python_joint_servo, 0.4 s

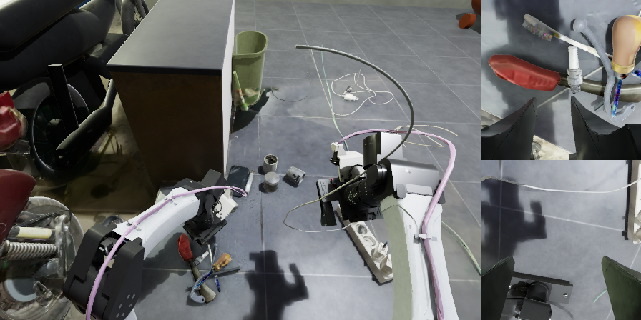R joints -7 83 100 -84 -8 -17, 272 -251 285, 41 9 -91, 19 -98 -1, 87. L joints -25 101 75 -56 -1 19, 292 113 90, 12 -4 -99, -68 -73 -5, 33. Camera -44 -3 821, 68 0 -74, 3 -100 3
right.servo_j([-0.130, 1.454, 1.750, -1.458, -0.142, -0.289])
right.gripper.move(0.087)
left.servo_j([-0.428, 1.765, 1.303, -0.983, -0.014, 0.332])
left.gripper.move(0.033)

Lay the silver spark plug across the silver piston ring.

right.servo_j([-0.129, 1.449, 1.757, -1.455, -0.140, -0.276])
left.servo_j([-0.447, 1.710, 1.066, -0.817, 0.038, 0.213])
